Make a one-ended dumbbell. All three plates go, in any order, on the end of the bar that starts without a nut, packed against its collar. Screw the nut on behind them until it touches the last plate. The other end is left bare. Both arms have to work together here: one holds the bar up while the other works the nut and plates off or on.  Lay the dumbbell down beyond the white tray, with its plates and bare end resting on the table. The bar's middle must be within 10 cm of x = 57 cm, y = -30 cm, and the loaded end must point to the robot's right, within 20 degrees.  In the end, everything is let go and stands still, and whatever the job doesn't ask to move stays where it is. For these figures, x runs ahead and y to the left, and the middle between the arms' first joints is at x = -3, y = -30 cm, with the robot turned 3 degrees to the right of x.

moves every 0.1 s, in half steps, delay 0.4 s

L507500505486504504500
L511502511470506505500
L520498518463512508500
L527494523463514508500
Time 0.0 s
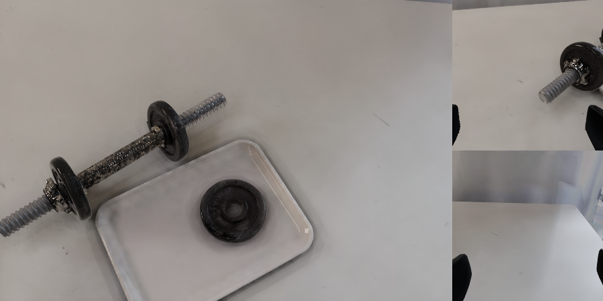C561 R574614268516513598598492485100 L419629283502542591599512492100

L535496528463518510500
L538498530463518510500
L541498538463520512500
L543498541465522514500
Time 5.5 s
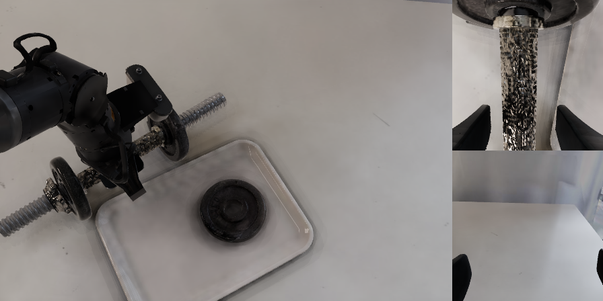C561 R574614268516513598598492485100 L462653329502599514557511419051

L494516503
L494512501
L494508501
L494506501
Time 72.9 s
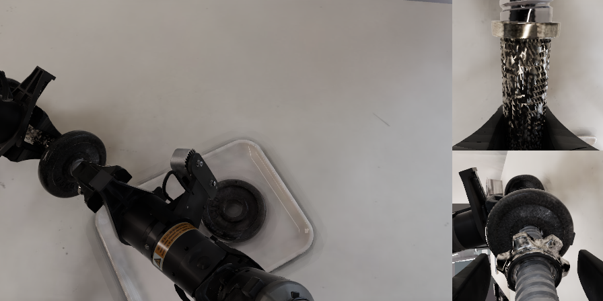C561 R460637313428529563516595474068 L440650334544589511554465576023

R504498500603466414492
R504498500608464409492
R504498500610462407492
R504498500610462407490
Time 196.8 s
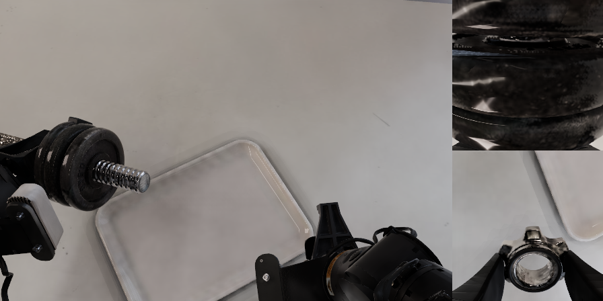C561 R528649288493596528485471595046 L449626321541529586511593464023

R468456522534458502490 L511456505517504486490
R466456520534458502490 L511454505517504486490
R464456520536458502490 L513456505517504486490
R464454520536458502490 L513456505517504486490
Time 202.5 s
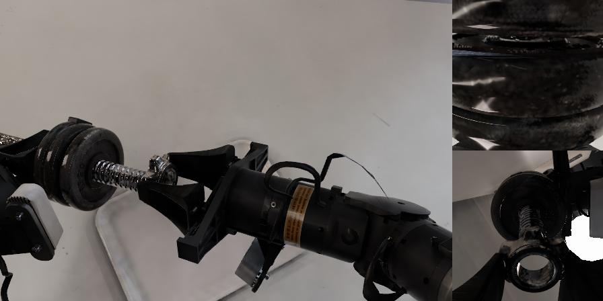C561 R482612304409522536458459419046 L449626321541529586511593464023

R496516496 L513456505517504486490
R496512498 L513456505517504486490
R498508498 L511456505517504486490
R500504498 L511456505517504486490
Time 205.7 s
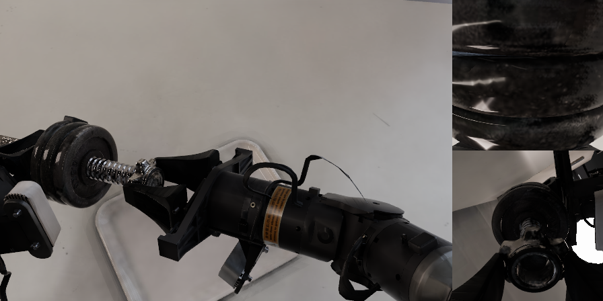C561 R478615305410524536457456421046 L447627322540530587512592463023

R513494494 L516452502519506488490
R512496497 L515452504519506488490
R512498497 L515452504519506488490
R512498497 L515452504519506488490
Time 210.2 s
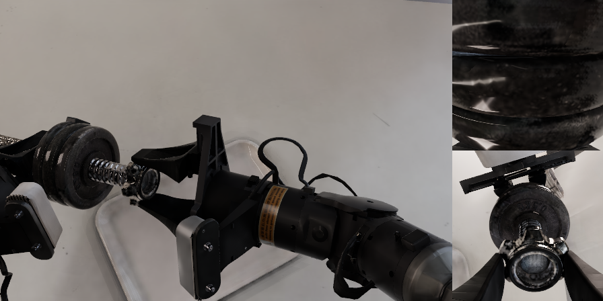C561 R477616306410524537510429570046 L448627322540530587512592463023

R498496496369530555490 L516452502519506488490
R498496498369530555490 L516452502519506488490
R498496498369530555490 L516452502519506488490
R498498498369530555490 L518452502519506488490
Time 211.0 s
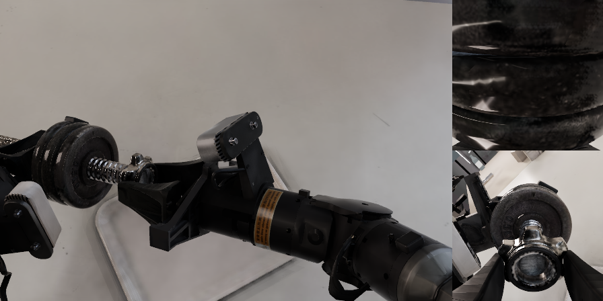C561 R476617305410524537542573555046 L448627322540530587512592463023

R502500500608474458515 L518450502519506488490
R502502498629468449500 L515450504519506486490
R502504498635468446500 L513450505519504486490
R500506496635466444500 L515450504518504484490
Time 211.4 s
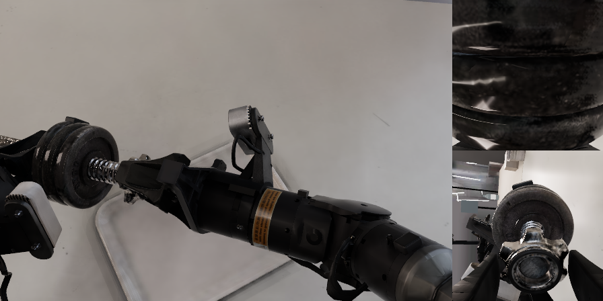C561 R476616305410524537532593519067 L448627322540530586511592463023

R500506496637466444500 L513450505518504484490
R502506496637466444500 L511448507518504484490
R502510496636466442500 L513448507518504484490
R502510496636466442500 L513448507518504484490
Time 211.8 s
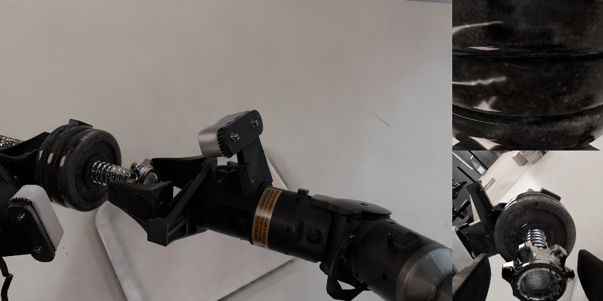C561 R476616305410522537543544578068 L449627321541531586509592463023

R504512498636466442500 L513448507518504484490
R504514498636468442500 L513448507518504484490
R504514498634468442500 L513448507518502484490
R506514499634468442500 L513448507518502484490
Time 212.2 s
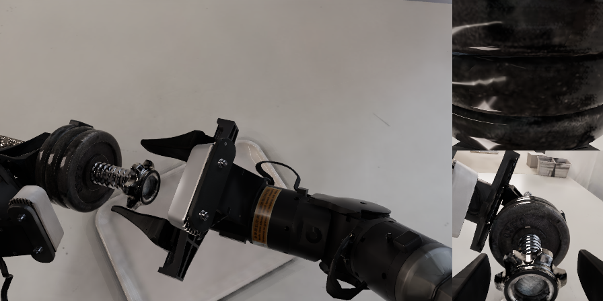C561 R475615305409521537528466590068 L449627321541531586509592463023

R506514501634470442500 L511448507518502484490
R506514501634470442500 L511448507518502484490
R506512501634470442500 L511448507518504484490
R506512501634470442500 L511448507518504484490
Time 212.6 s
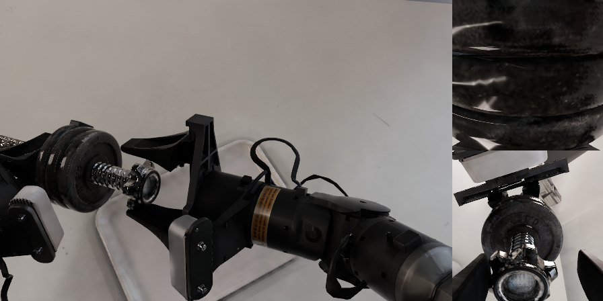C561 R475614305409521535495409541068 L449627321541531586509592463023

R506510501548490478468 L511448507518504484490
R504510502459510513468 L513448507518502482490
R502504500396524538482 L511448507518502484490
R500498496375528550492 L511450507519502486490
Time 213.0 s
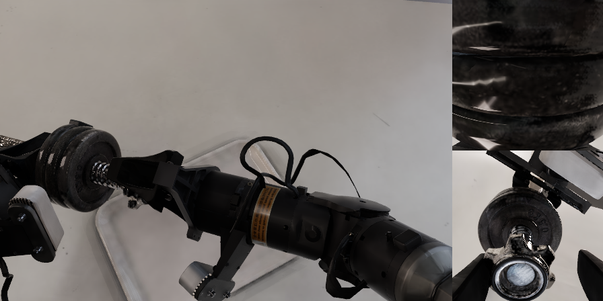C561 R475615305409522534466413465068 L449627321541531586509592463023

R500500496369530553492 L509450507519502486490
R499498494369530553492 L509450507519502486490
R499498494369530553490 L509450507519502486490
R499496494367530553490 L511452507519504486490
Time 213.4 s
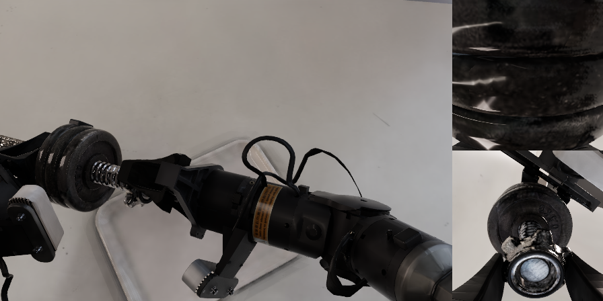C561 R476617306410524536475403501046 L449627321541530586510592463023

R499496494367530555490 L511452507519504488490
R499496494367530555490 L511450507519504488490
R499496494369530555490 L513452505519504490490
R499496494369530555490 L513452505519504490490
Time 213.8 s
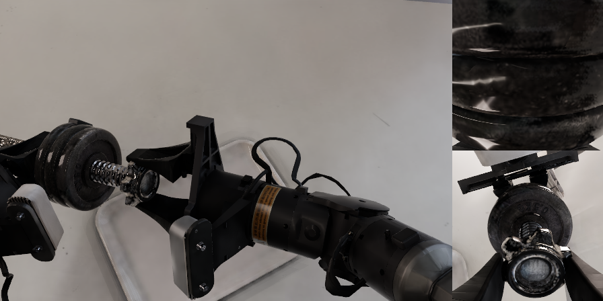C561 R476617306410524537509428569046 L449627321541530586512592463023

R500494496367530555490 L511452505519504490490
R500494496367530555490 L511452505519504490490
R500494496367530555490 L511452505519504490490
R502494498369530555490 L513452505519504490490
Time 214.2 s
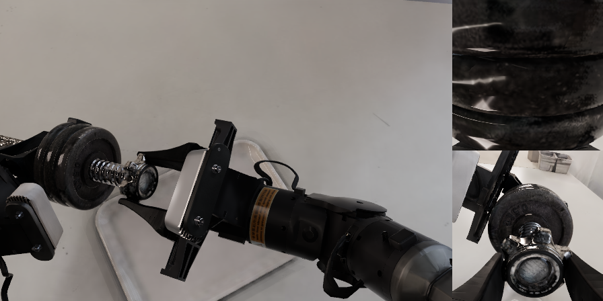C561 R475618306410524537538500592046 L449627321541530586512592463023

R502496500369532553490 L513452505519504490490
R502496500367532553490 L513452505521504490490
R504496500412522536524 L513450505521504490490
R504496500456512519524 L513448505521506488490
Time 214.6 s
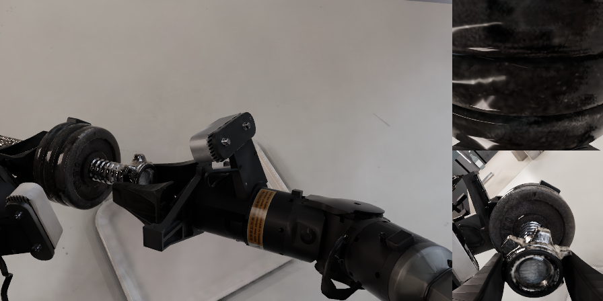C561 R475618305410525536542572555046 L448627321541530586512592462023

R504494500489504507514 L513450505521504486490
R504496498 L513448507518504484490
R504498496 L513446507520504484490
R504498496 L511446507520504484490
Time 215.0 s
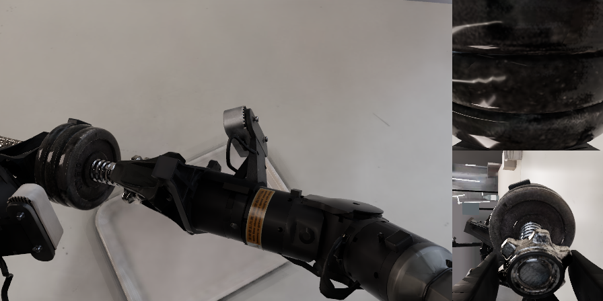C561 R474617305410525536526596500067 L448627321541530586510592463023

R504500496 L513446507520504484490
R504502496 L513446507520504484490
R504502498 L513446507520504484490
L515446506520504484490
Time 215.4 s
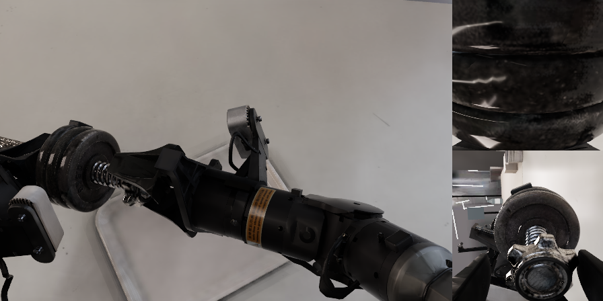C561 R474617305410524537525597498068 L448627321541531586509592462023

L513446507520504484490
L513446507520504484490
L513446507520504484490
L513446507520504484490
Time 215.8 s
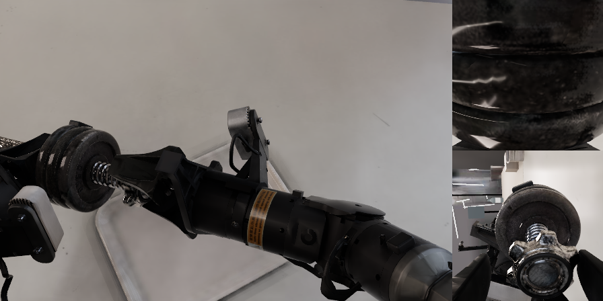C561 R475617305410523536525597499068 L448627321541531586509592462023

L513446507520504484490
L515446506520504484490
L513446507520504484490
L513446507520504484490
L513446507520504482490
R500502500544488481500 L513446507520504482490
R500502500586478464500 L515444506520504482490
R500502500617472452500 L515444506520504482490
R500500500627470449500 L515444506520504482490
R500502500629470449500 L513442507520504482490
R500504500631468449500 L513442507520504482490
R502504500631468449500 L513444507520504482490
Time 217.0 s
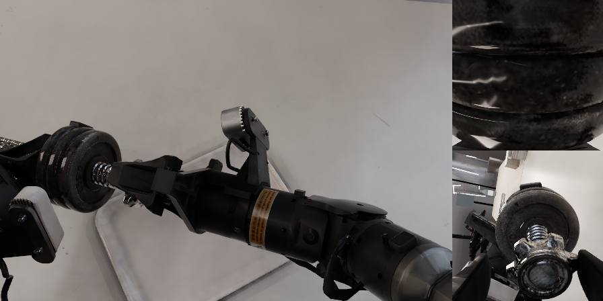C561 R475617305410524536537585536068 L448628321541531586509592462023

R502504500631468449500 L513444507520504482490
R500506500629470449500 L513442507520502482490
R500508500629470447500 L513442507520502482490
R500508500629470447500 L513444507520502482490
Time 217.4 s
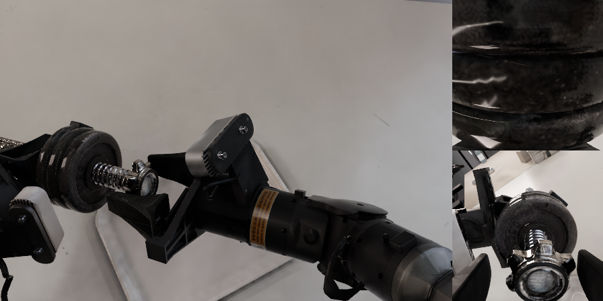C561 R475617305410523536541524588068 L449628321541531586509592462023

R500508500629470447500 L511444507520502482490
R502510502629470447500 L513444507520504484490
R502510502629472447500 L513444507520504484490
R502510504627472447500 L513444507520504484490
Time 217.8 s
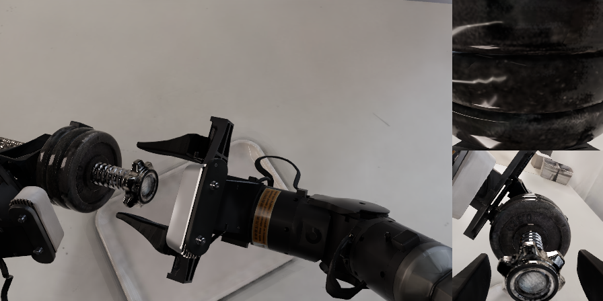C561 R475616305409522535519447583068 L448628321541531586509592462023

R502510504627472447500 L513444507520504484490
R502510504627472449500 L513444507520504484490
R503510506627472449500 L515444506520504484490
R503508506627474449500 L515444506520504484490
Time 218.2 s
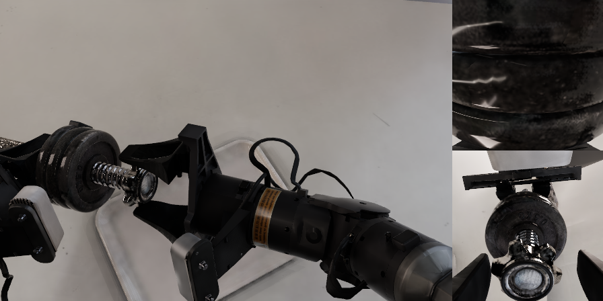C561 R475616305409522534485404523068 L448628321541531586509592462023

R503508506627474449500 L513444507520504484490
R502508504540494483468 L513444507520504484490
R500506504454514517468 L513444507520504484490
R500506504390528541483 L513444507520504484490
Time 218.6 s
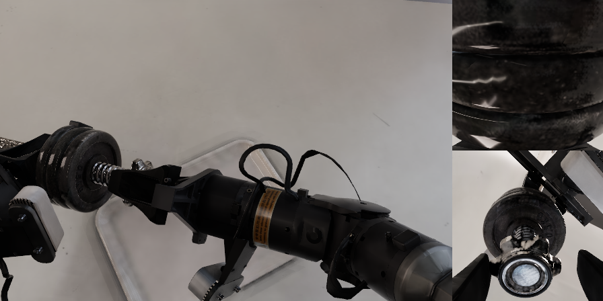C561 R475617304409523534462423448068 L448628321541531586509592462023

R496502500369532551492 L513444507520504484490
R494500501363532554492 L513444507520504484490
R494502501363532554492 L513444507520504484490
R492502499363532554490 L511444507520502484490
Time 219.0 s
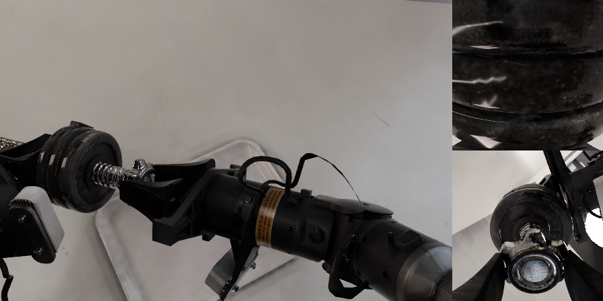C561 R477617305409524535460425448046 L449628321541531586509592462023

R492502499363532554490 L511444507520502484490
R492502501363532556490 L511444507520504484490
R492502501361532556490 L509446509520502484490
R492502499361532556490 L511444507520502484490
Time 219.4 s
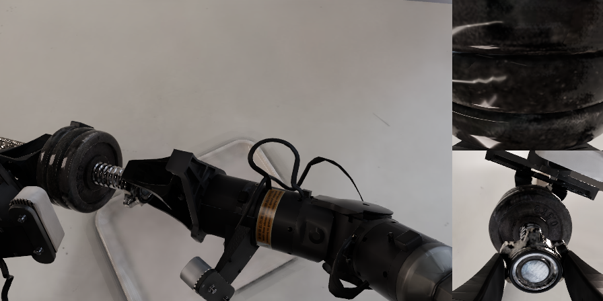C561 R477618305410523536484404521046 L449628321541531586509592462023

R492500499361532556490 L511444507521504486490
R492502499363532556490 L511446507521504486490
R492502499363532556490 L511446507521504486490
R492500499363532556490 L511444507521504486490
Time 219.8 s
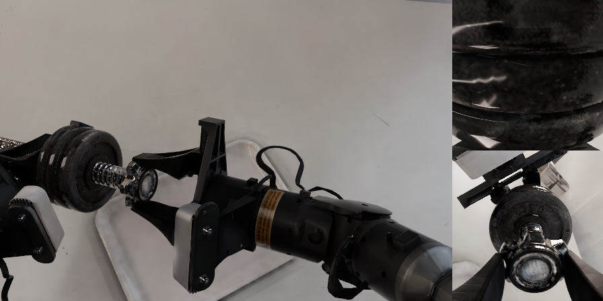C561 R477618305410523536519445581046 L449628321541531586510592462023

R492500501361532556490 L511444507521504486490
R492500501361532556490 L511444507521502486490
R492500501363532556490 L511444507521502486490
R492500503365532556490 L511446507521502486490
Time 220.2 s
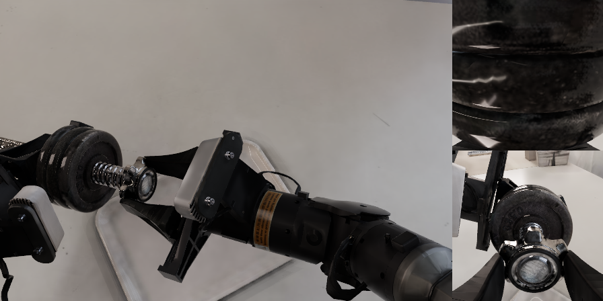C561 R476618305410524537542522588046 L449628321541531586510592462023

R492500503365534556490 L511446509520502484490
R494500503450512522524 L509446509520502484490
R494500503537492488524 L509444507520502484490
R494500501600476462515 L511444507520502484490
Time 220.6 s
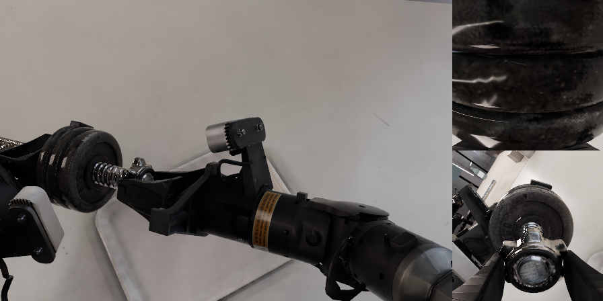C561 R476618305410525536538585537046 L449628321541531586509592462023

R494502503623472452500 L511444507520504484490
R494502503629470449500 L511444507520502484490
R494504501629470449500 L511444507520502484490
R494504503631470449500 L511444507520504484490
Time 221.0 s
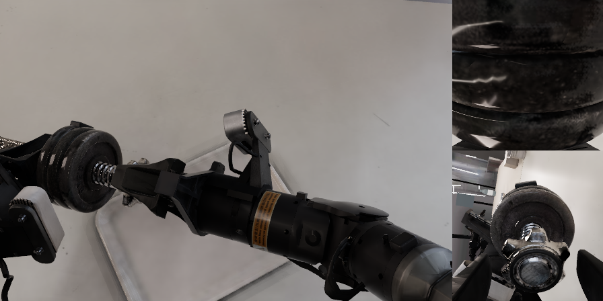C561 R476618305410524536537587534068 L449628321541531586509592462023

R496506502631468447500 L511444509520502484490
R496506502631468447500 L511444507520502484490
R496506502631470447500 L513444507520504484490
R497506506631470447500 L511444507520502484490
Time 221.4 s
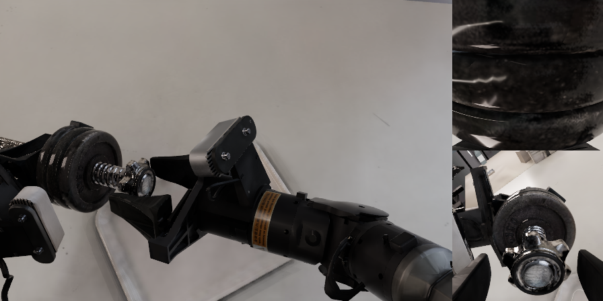C561 R476617305410522536542527587068 L449628321541531586509592462023

R497506506631470447500 L511444507520502484490
R497506508629472447500 L511446507520504484490
R499506508631472447500 L511444507520504484490
R499506508631472447500 L513444507520504482490
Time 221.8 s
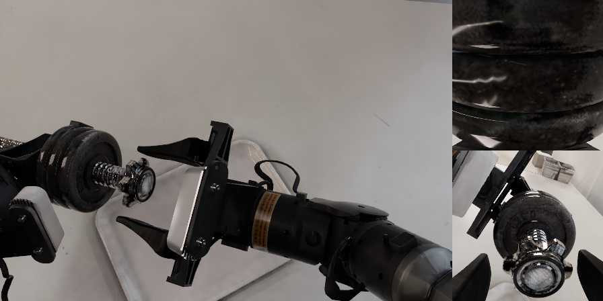C561 R475617304409522535520449584068 L449628321541531586509592462023

R499506508629472449500 L513444507520504482490
R497504508629472449500 L513444507520504482490
R497504510629472449500 L513444507520502482490
R499504510629472449500 L513444507520502482490
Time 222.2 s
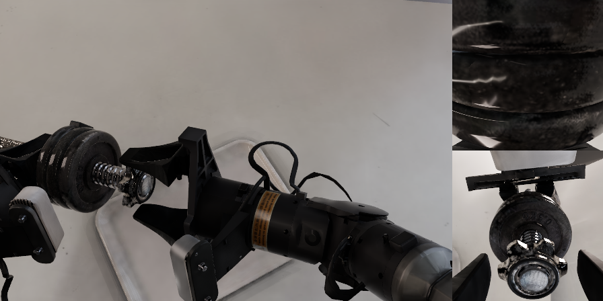C561 R475617304409523534485404524068 L449628321541531586509592462023

R499502510629474449500 L513444507520502482490
R499502510585484466500 L513444507520504482490
R497502508542494483500 L513444507520504484490
R497502508509500495500 L513444507520504484490
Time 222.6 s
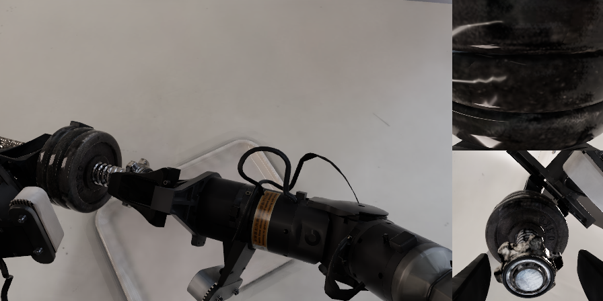C561 R475617304409523533462423449068 L448628321541531586509592462023

R497502506 L515444506520504482490
R497502506 L513444507520504482490
R497502506 L513444507520504484490
R497502506 L513444507520504482490
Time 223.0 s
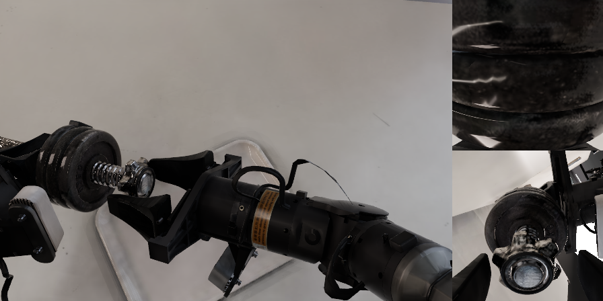C561 R475617304409524534459454422068 L448628321541531586509592462023

R498502504 L515444506520504482490
R498502502 L515444506520504482490
R500504502 L515444506520504482490
R500504500 L513444507520504482490
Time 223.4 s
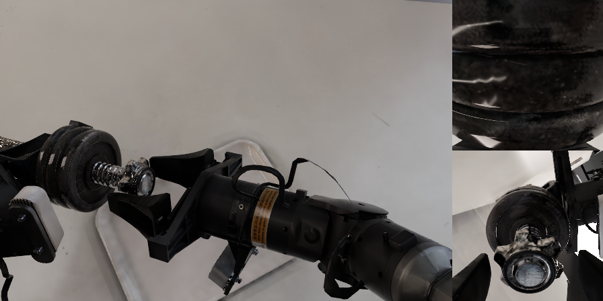C561 R475617305409524535458454422068 L448628321541531586509592462023

L513444507520504482490
L513444507520504482490
L515444506520504482490
R500502500458510517468 L513444507520504482490
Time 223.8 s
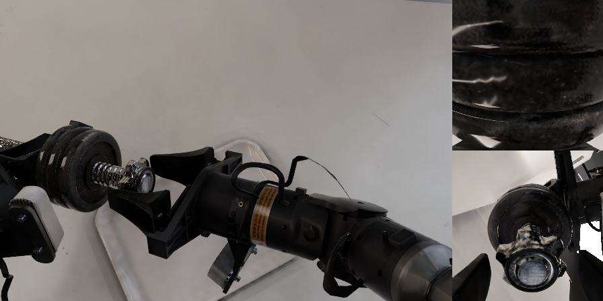C561 R475617305410524535457453423068 L448628321541531586509592462023

R498502500413520534468 L513444507520504482490
R498500500383528548482 L513444507520504482490
R498498500371530551492 L513444507520504482490
R498498498369530553492 L515442506520504482490
R498498498369532553492 L515442506520504482490
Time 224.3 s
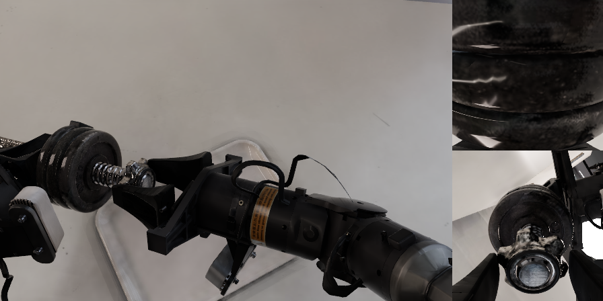C561 R475618306410524535458436435046 L448628321541531586509592462023

R498498498369530553490 L515444506520504482490
R498498498369530553490 L513444507520504482490
R498498498367530553490 L513442507520504482490
R498498496367530553490 L515442506520504482490
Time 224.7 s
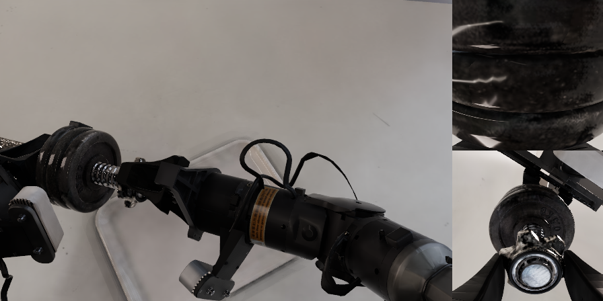C561 R475618306410524536477403505046 L448628321541531586509592462023

R498496496367530553490 L515442506520504482490
R498496496367530555490 L515442506520504482490
R498494496367530555490 L515442506520504482490
R498494496367530555490 L515440506522504481490
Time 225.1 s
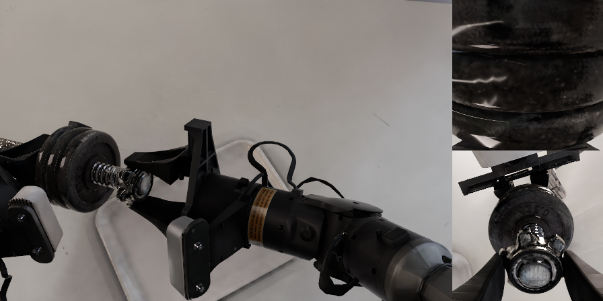C561 R475619306410524536510431571046 L448628321541532586509592462023

R500494496367532555490 L515440508522504481490
R500494496367532555490 L517440508522504481490
R500494498367532555490 L517438508522504481490
R500494498367532555490 L515438508522504483490
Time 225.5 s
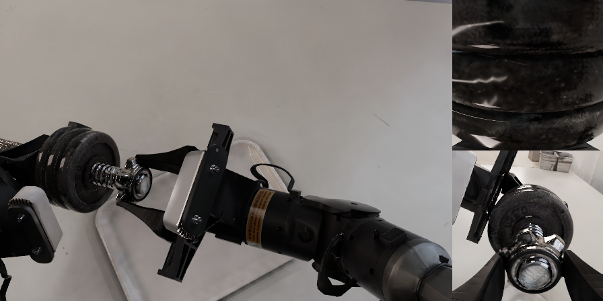C561 R475619306410524536538503592046 L448628321540532586509592462023

R500494500367532553490 L515438508522504483490
R500494500367532553490 L515438508522504483490
R500494500454510519524 L515440508522504483490
R500494498543490485524 L515438508522504483490
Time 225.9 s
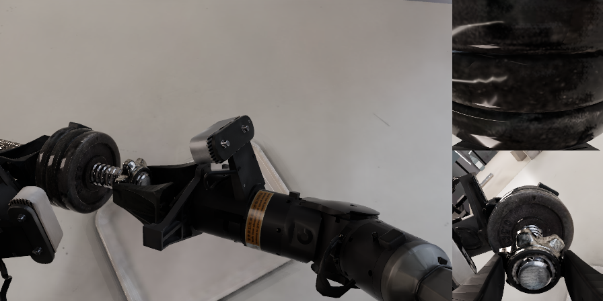C561 R474620306410524536541574553046 L448628321540532586509592461023

R500494500608474460515 L515438508522504481490
R500494498631468451500 L515438508522504481490
R500496498637466448500 L515438508522504481490
R500496498637466446500 L515438508522504481490
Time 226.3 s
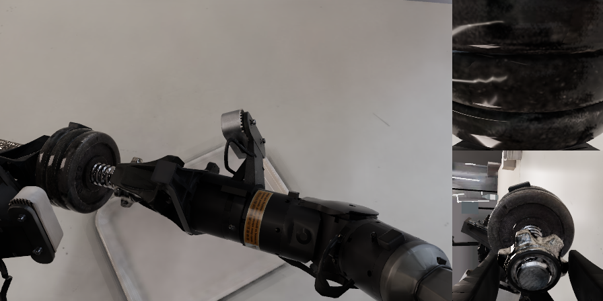C561 R474619305410524536532594515067 L448628321540532586509592461023

R502496498637466446500 L515438508522504481490
R502498498637466446500 L515438508522504481490
R502498500639466446500 L515438508522504481490
R502498500639466446500 L515438508522504481490
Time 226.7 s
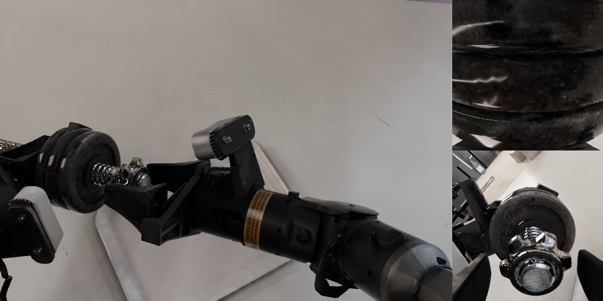C561 R474619306410523537543548577068 L448628321540532586509592461023

R502498500639466444500 L515438508522504481490
R502500502639468444500 L515438508522504481490
R504500502639468444500 L515438508522504481490
R504498502637468446500 L515438508522504481490
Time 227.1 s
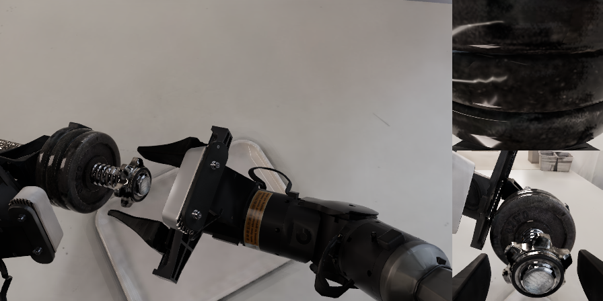C561 R474619306409522536528470591068 L448628321540532586509592461023

R502496502635468446500 L515438508522504481490
R502496502635468446500 L515438508522504481490
R502496502637468446500 L515438508522504481490
R502494502637468448500 L515438508522504481490
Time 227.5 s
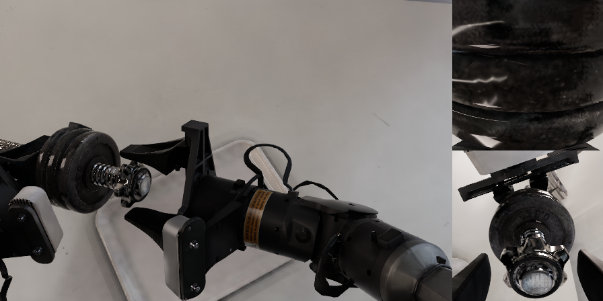C561 R474619306409523535494411544068 L448628321540532586509592461023

R502492502550488482468 L515438508522504481490
R502492502462510516468 L515438508522504481490
R500492500398524542483 L515438508522504481490
R500492500377530550492 L515438508522504483490
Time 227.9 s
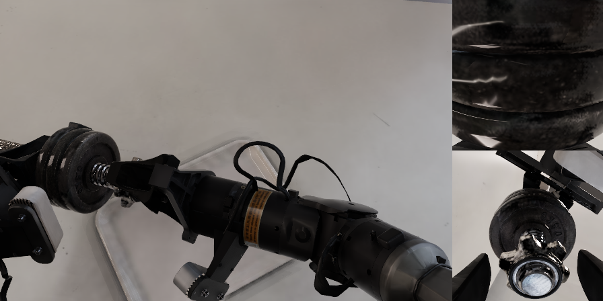C561 R474619306409524535464412469068 L448628321540532586509592461023

R500494500371530553492 L515438508522504483490
R500494500369530553492 L515440508522504483490
R500496500369530553490 L515440508522504483490
R502496500367532553490 L515438508522504481490
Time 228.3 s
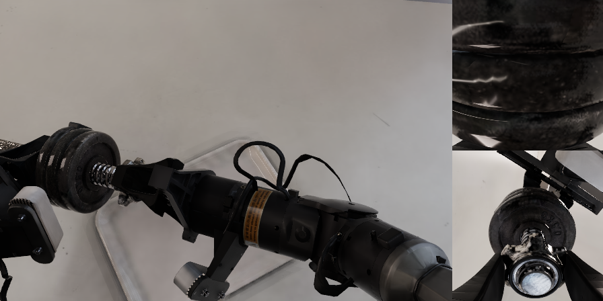C561 R474619306410524535476403505046 L448628321540532586509592461023

R502496500367532553490 L515438508522504481490
R502496500367532553490 L515438506522504481490
R502496498367532553490 L515438508522504481490
R500496498367532555490 L515438508522504481490
